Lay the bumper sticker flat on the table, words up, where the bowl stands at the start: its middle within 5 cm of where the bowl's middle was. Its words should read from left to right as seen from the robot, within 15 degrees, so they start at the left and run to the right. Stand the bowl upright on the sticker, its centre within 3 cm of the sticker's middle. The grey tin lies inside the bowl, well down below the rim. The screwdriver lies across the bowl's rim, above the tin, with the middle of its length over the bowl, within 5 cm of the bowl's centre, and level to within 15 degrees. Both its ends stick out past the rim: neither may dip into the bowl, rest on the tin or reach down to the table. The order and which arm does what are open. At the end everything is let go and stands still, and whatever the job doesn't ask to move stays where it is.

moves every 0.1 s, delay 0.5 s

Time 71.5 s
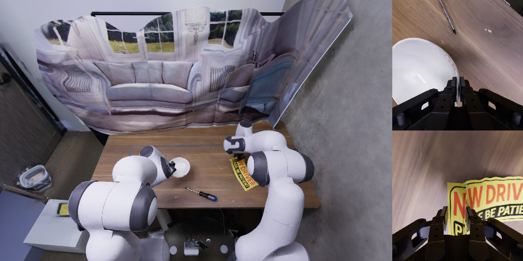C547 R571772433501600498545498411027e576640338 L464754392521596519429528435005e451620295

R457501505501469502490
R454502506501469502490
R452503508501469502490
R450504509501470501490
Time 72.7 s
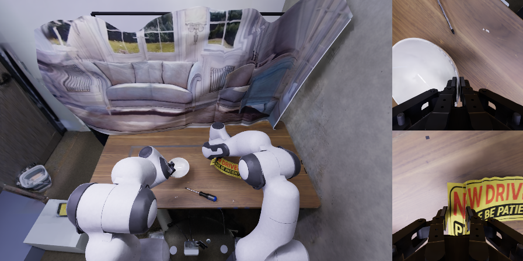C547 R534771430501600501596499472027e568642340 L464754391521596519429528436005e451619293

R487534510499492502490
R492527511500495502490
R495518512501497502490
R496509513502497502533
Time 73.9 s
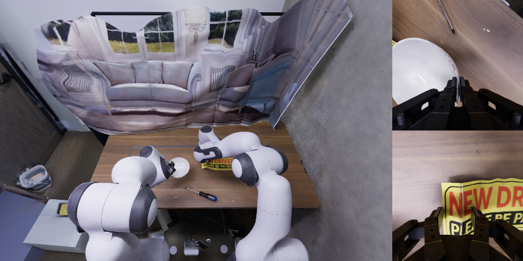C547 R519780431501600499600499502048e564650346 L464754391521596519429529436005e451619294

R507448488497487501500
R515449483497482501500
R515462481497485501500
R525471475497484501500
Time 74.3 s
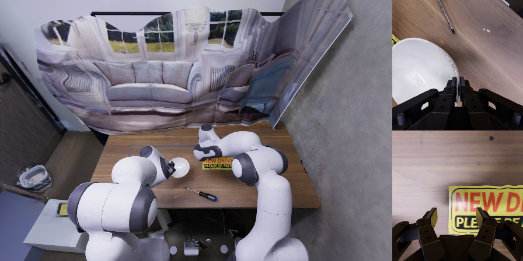C547 R518777435501600502600499506060e564649346 L464754391521596519429528436005e451619294

R532478469496483501500
R530484468496485501500
R535486466496485501500 L509500503
R538488464497484501500 L518501507
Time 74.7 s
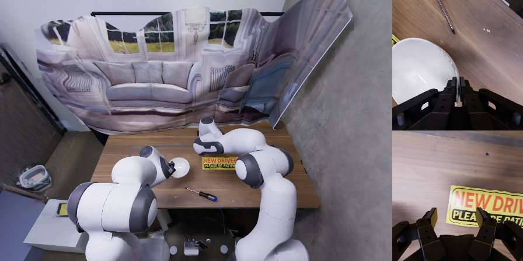C547 R520763436501600503598499519060e566644341 L464754391521596519429528436005e451619294

R538489464497484501500 L525501510
R539490464498484501500 L534502515
R539490465499484501500 L541502519
R538491466499484501500 L545503521
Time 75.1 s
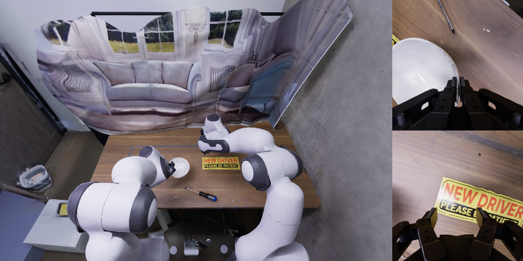C547 R528757434500600503594499535060e570639337 L464754391521596519429529436005e451619294

R528492470500488501500 L534504518
R527493471500488502500 L534504518
R527493470500488502500 L535504519
R532493469499486502500 L540504522
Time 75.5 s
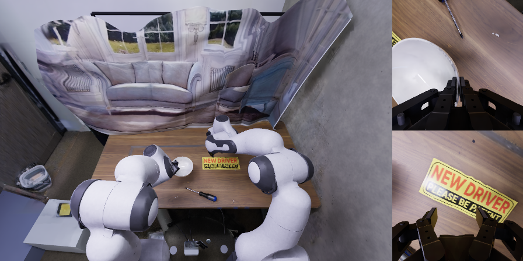C547 R540756429501600501586499550060e574635332 L471754394522596519429529436005e452620296

R527493472500489501500 L535503519
R529493472500488501500 L538503520
R529493472500487501500 L539504520
R532493470500486501500 L543504522
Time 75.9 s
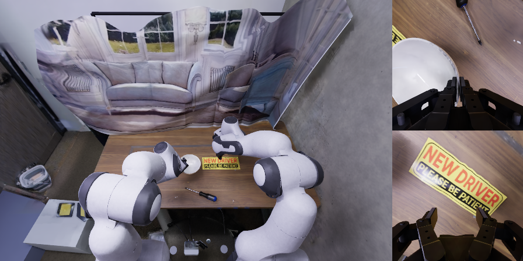C547 R550754425501600501578499562060e577631327 L482754398522596518429529436005e454621301

R526493473500489501500 L536503519
R528493472500489501500 L537503521
R528493472500488501500 L538504522
R532493470500486501500 L541503524
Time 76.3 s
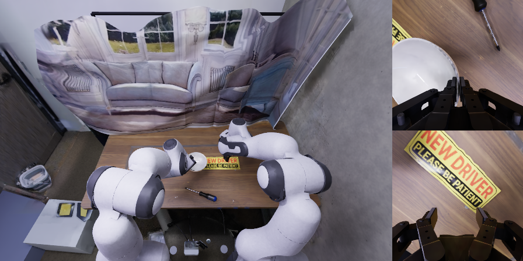C547 R560753421500600500569500572060e579628322 L493754403522596518429528436005e455623307

R526494473500489501500 L535503520
R526494473500489501500 L537503520
R526495474500488501500 L538504520
R529495473500487501500 L541503522
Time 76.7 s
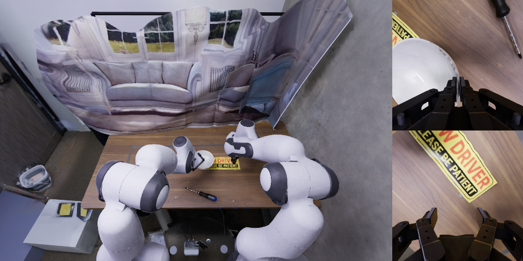C547 R570752418500600500559500581060e580626318 L504755408522596518429529436005e458626312

R524495476500490501500 L534503519
R520496478501492500505 L534508518
R515496480501494500505 L530511517
R511497481500495500500 L528514517
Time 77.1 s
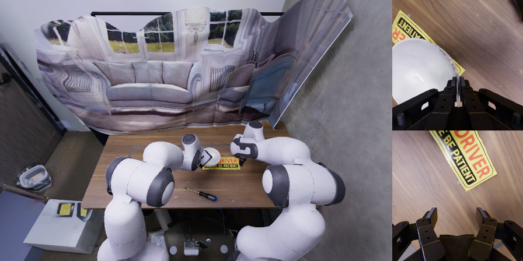C547 R579751414500600500548500588060e581625314 L515755414522596519429530436005e461630318

R510497481500496501500 L526513515
R508497483500497501500 L521511513
R505498484 L514511511
R502498486 L508511508
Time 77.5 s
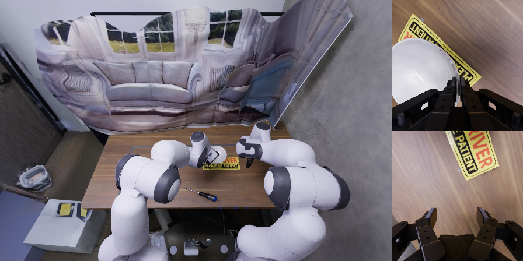C547 R587750411500600500538500593063e581624311 L525756418523595519429530436005e466634323

R500498487 L504511506
R499498488 L503510505
R499498488 L503509505
R500498489 L504508505
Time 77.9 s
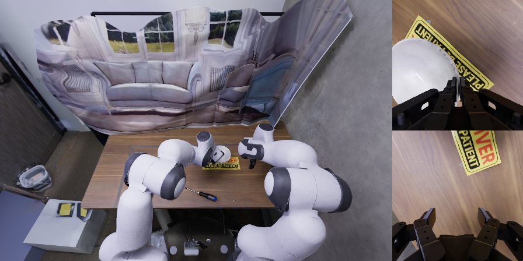C547 R590750409500600500533500594065e581623310 L533760422523596519429530436005e469638327

R500499492 L504508505
R500499495 L504505505
L503503504
L503500504
